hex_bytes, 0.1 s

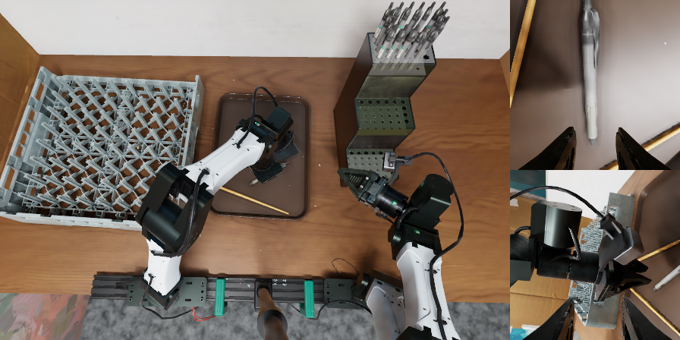R 199 691 237, -78 15 61, 29 94 15, 28. L 21 836 296, 10 99 3, 50 -2 -86, 25. Camera 906, -1 94 34, 100 1 0

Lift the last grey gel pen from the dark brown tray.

800800800800800800B227F28058687F67EE7F4BEF
